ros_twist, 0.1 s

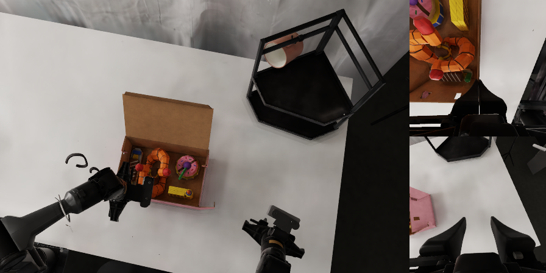R 224 -332 165, 48 -8 -87, -24 -97 -5, 53. L 233 94 96, 3 -1 -100, -100 -4 -3, 2. Camera 122 -165 1272, 27 6 -96, 21 -98 0

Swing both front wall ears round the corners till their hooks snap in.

right_twist: {linear: {x: 0.041, y: 0.099, z: 0.003}, angular: {x: 0.27, y: 0.24, z: -0.17}}
right_gripper: {position: 0.059}
left_twist: {linear: {x: 0.000, y: 0.000, z: 0.000}, angular: {x: 0.00, y: 0.00, z: 0.00}}
left_gripper: {position: 0.000}
